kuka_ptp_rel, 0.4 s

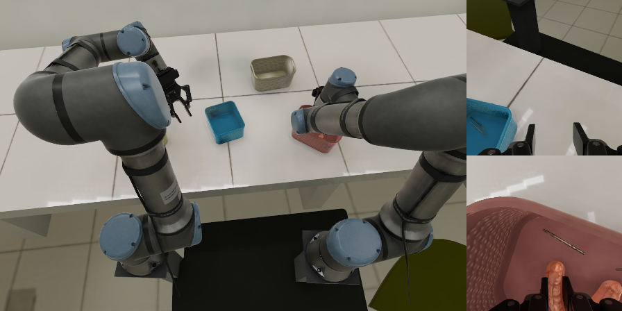R joints -75 -105 -127 -35 96 26, 478 -282 19, 2 12 -99, -20 -97 -12, 18. L joints -75 -105 -99 -105 72 165, 428 194 174, -50 -45 -74, -61 79 -7, 40. Camera -160 -6 940, 49 3 -87, 3 -100 -1

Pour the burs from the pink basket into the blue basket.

R: PTP_REL {A1 -0.10, A2 4.84, A3 2.05, A4 -6.88, A5 0.02, A6 -0.09}
R: GRIP(0.0)
L: PTP_REL {A1 -4.49, A2 0.56, A3 -1.46, A4 3.35, A5 -3.73, A6 -5.93}
L: GRIP(40.5)
